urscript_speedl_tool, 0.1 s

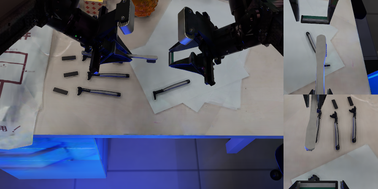R 104 545 363, -78 63 4, 5 0 100, 37. L -6 536 361, 77 64 -9, -5 -8 -100, 10. Camera 697, 4 89 44, 100 -5 0

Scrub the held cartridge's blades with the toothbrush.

speedl(in_tool([0.000, 0.000, 0.000, 0.00, 0.00, 0.00]), a=5) # right
rq_move(255) # right
speedl(in_tool([0.003, -0.008, 0.000, 0.00, 0.00, 0.00]), a=5) # left
rq_move(255) # left
